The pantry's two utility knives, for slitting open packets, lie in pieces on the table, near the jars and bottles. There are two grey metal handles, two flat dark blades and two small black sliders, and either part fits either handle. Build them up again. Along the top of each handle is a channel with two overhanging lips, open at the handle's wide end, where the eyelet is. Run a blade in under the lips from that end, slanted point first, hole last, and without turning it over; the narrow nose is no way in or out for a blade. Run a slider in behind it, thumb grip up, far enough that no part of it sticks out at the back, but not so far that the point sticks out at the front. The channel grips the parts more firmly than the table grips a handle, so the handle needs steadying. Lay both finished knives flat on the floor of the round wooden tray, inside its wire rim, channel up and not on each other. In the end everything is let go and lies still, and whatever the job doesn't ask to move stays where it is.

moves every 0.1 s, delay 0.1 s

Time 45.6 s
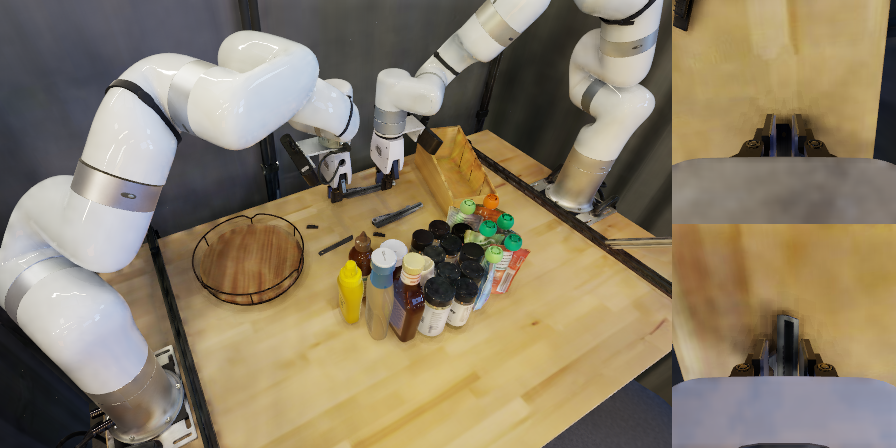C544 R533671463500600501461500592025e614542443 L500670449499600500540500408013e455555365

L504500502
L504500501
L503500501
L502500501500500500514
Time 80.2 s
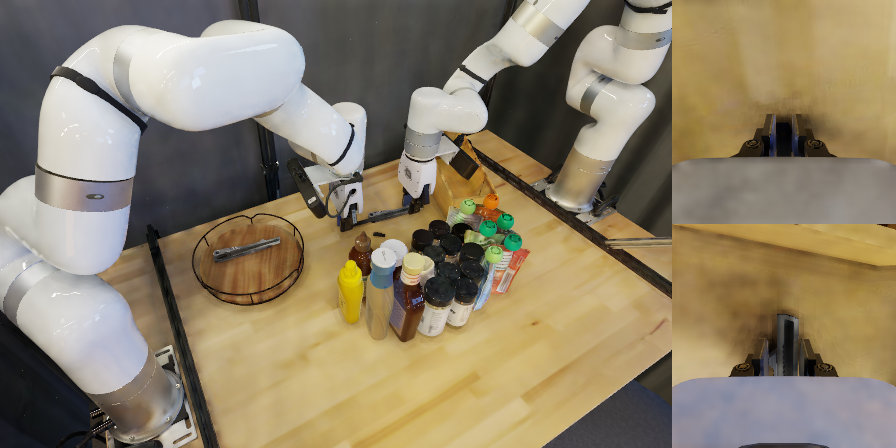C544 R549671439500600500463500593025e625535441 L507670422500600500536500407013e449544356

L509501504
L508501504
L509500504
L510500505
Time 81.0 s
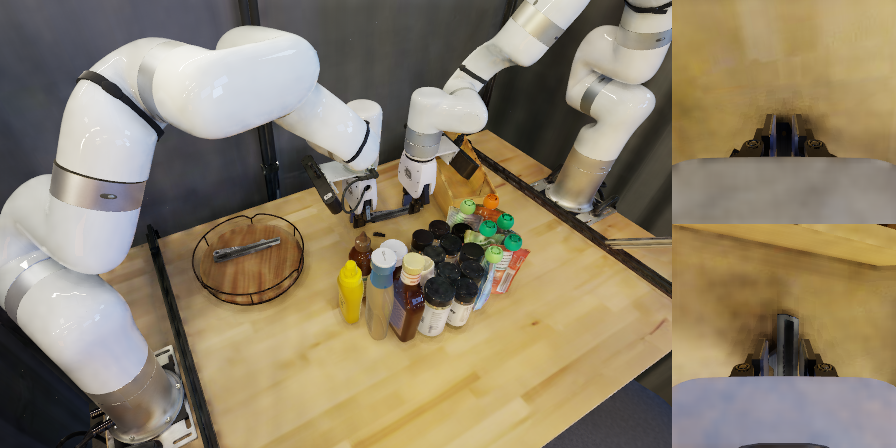C544 R549671439500600500463500593025e625535441 L514670425500600500536500407013e453548358

L506500503
L504500502
L504500502
L504500502
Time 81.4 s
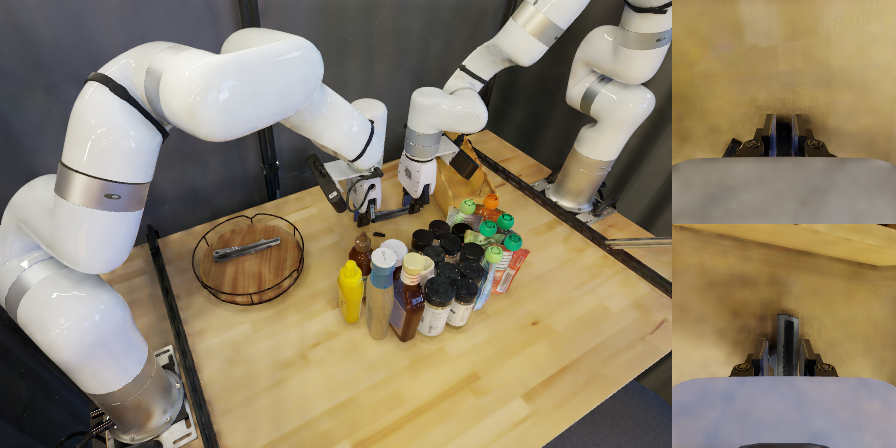C544 R549671439500600500463500593025e625535441 L516670426500600500536500407013e454549359

L503500501
L501500501500500500507
L500500500500500500507
L500500500500500500505
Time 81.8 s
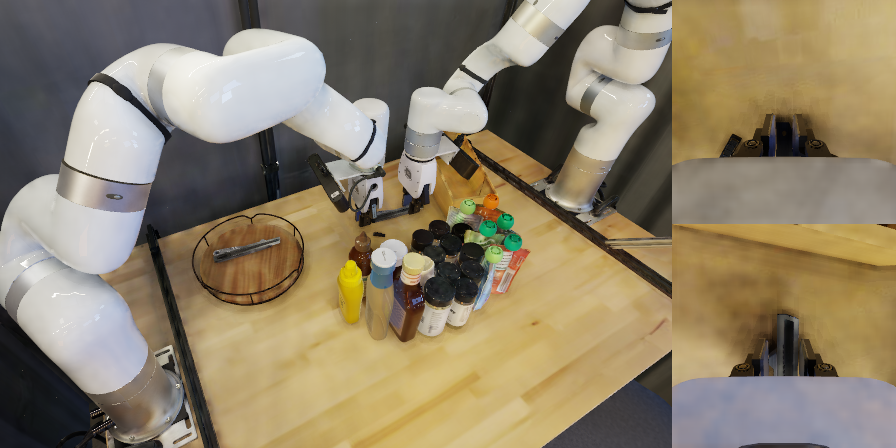C544 R549671439500600500463500593025e625535441 L517670426500600500536500407018e454550359

hold
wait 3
L499494500
L498488499
L498485500
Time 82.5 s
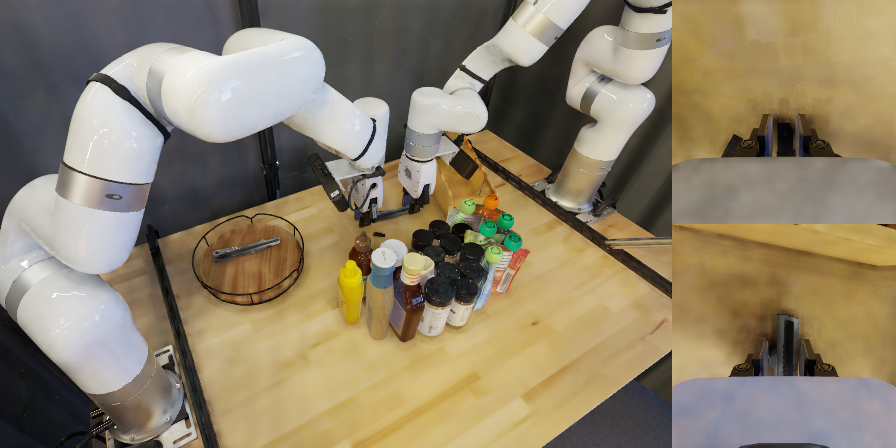C544 R549671439500600500463500593025e625535441 L517668426499600500536500407019e454549359

L499492501
L499498501
hold
hold
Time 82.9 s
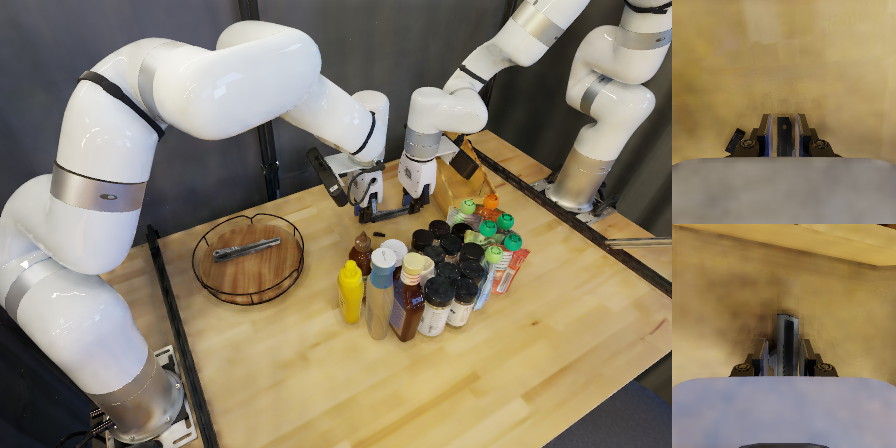C544 R549671439500600500463500593025e625535441 L516666426500600500536500407019e453548358

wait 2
L502500498500503500500e500500499
L506500493500513500500e502499498
L511500487500523500500e504499496
L515500483500529500500e505499494
L515500482500530500500e505499494
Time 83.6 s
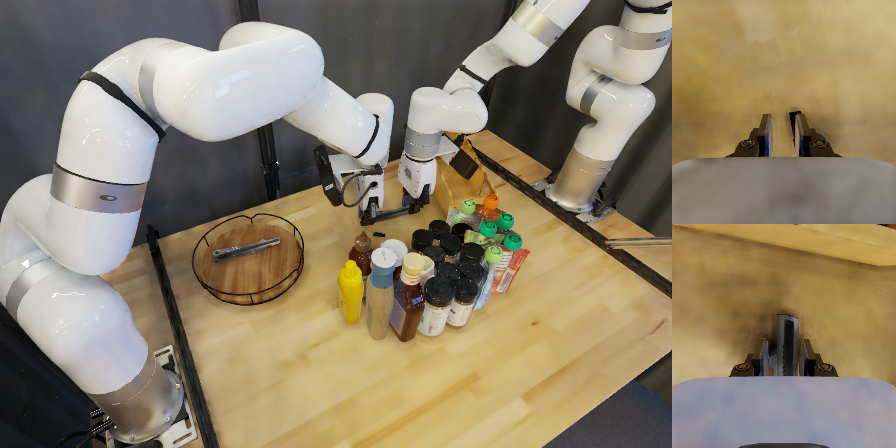C544 R549671439500600500463500593025e625535441 L520666422500600500505500400019e454547357

L512501484500526500500e504499495
L508500490500516500500e502499497
L503500496500506500500e501500499
hold
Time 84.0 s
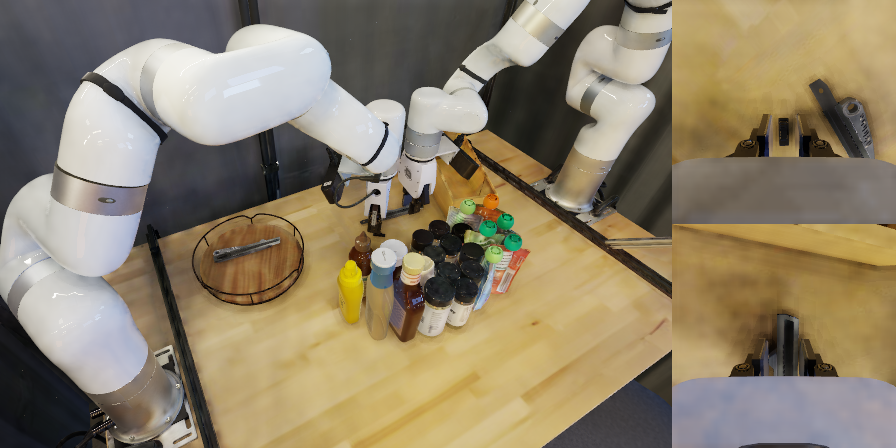C544 R549671439500600500463500593025e625535441 L524667417500600500480500402019e456547355

hold
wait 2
L500505500e502502501
L501513499500499500500e504505504
L499517498e504507505
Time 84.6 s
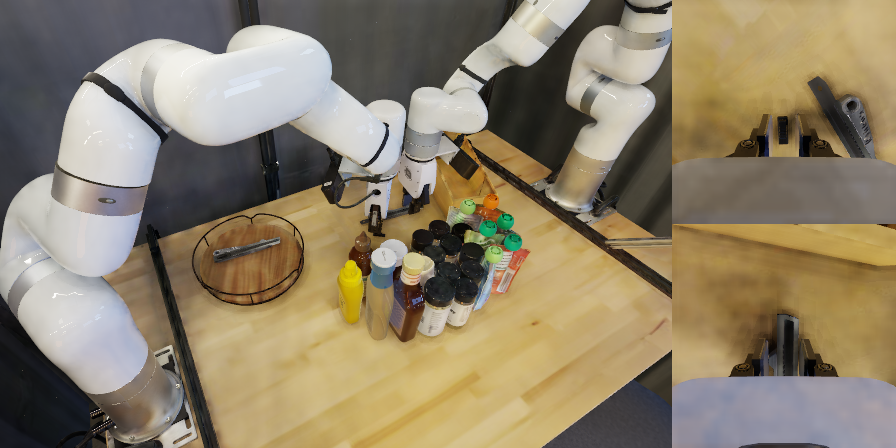C544 R549671439500600500463500593025e625535441 L524668417500600501480501402019e456548355

L499511498e503504503
L499503500
hold
hold
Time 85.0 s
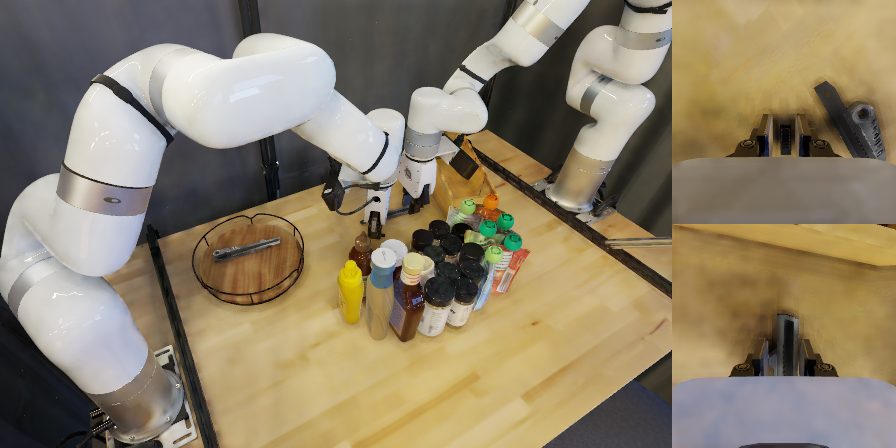C544 R549671439500600500463500593025e625535441 L524671417500600500480500402019e457549356

hold
L500500500500499500486
L500500500500499500486
L500500500500500500491
hold
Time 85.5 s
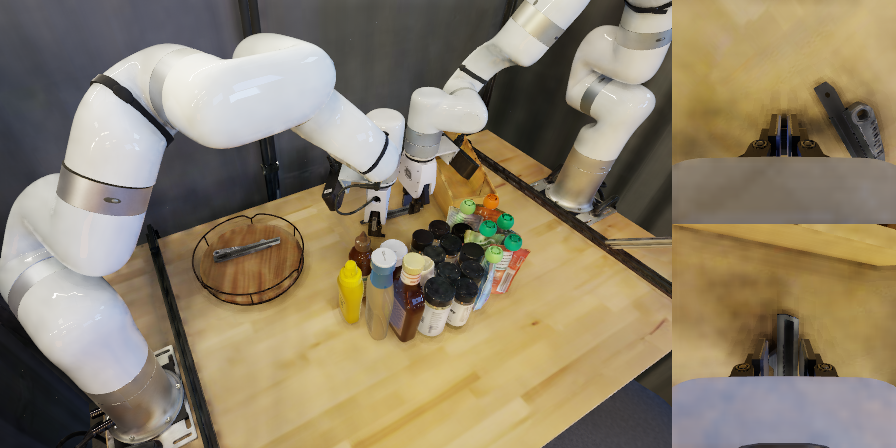C544 R549671439500600500463500593025e625535441 L524671417500600500481500402005e457549356

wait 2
L500494500500500500506
L500488500
L501487501
L501493501
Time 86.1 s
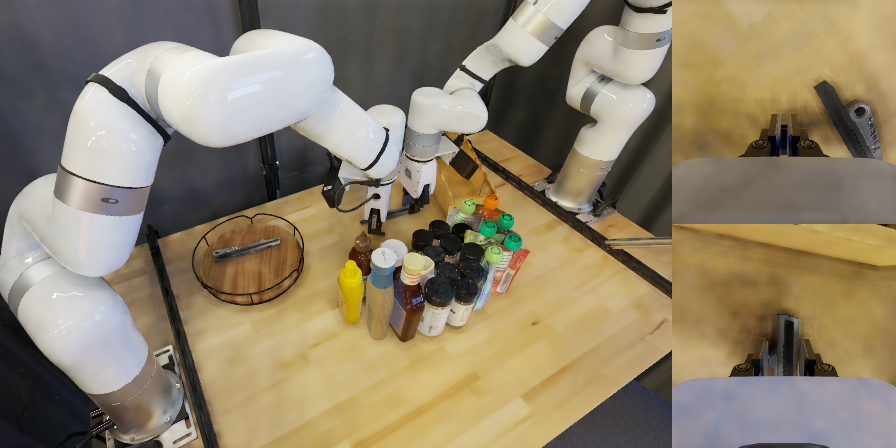C544 R549671439500600500463500593025e625535441 L524668417500600500481500402006e456548355

hold
hold
hold
L496500501500496500500e499499500
L487501505500487500500e495497500
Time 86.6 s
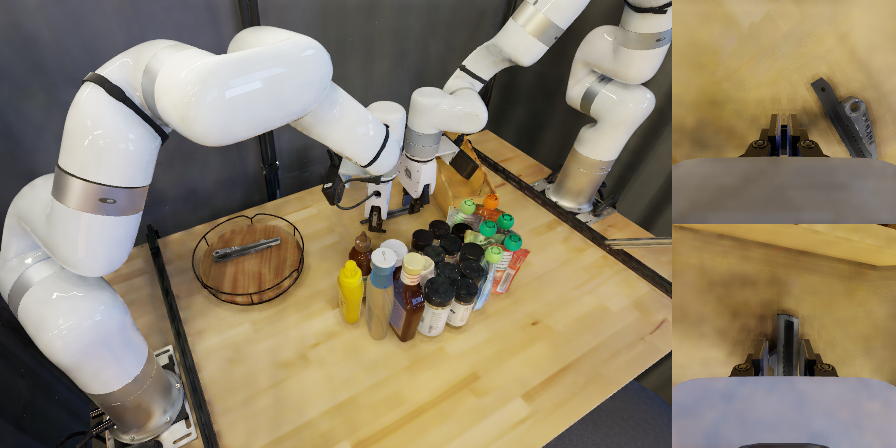C544 R549671439500600500463500593025e625535441 L524667417500600500483500401005e455547355

L476501510500477500500e491495501
L468501512500471500500e487494501
L468501511500471500500e487493500
L472501507500475501500e489494500
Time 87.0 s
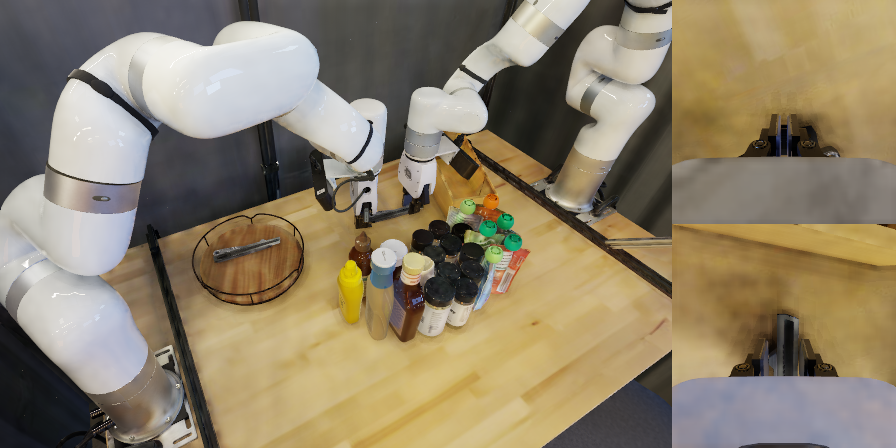C544 R549671439500600500463500593025e625535441 L512668422500600500523500403005e452545355

L482501504500484501500e493496500
L493500501500495500500e497498499
hold
hold
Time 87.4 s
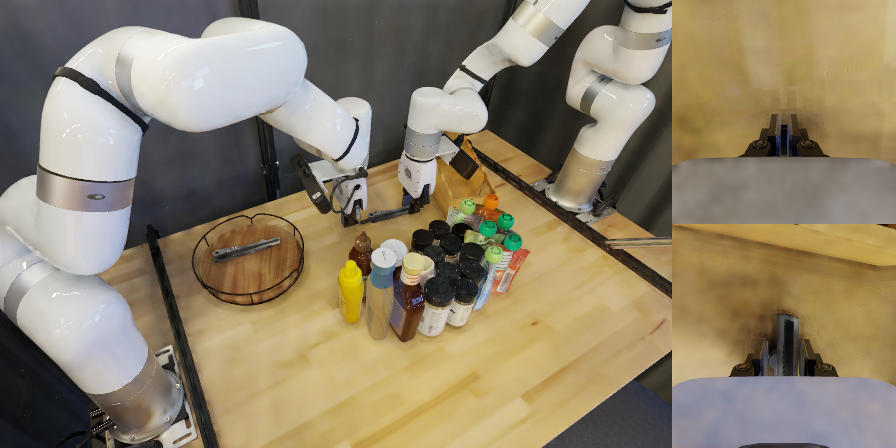C544 R549671439500600500463500593025e625535441 L508668423499600500536500407006e450544356

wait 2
L500503500
L500506500
L501505500
L502503501
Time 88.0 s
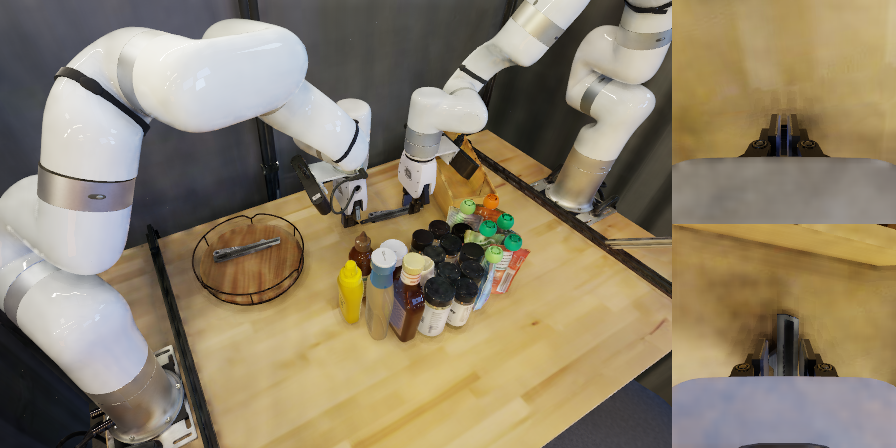C544 R549671439500600500463500593025e625535441 L508669423499600500536500407006e450545356

L505501502
L506500503
L510500504
L512500505
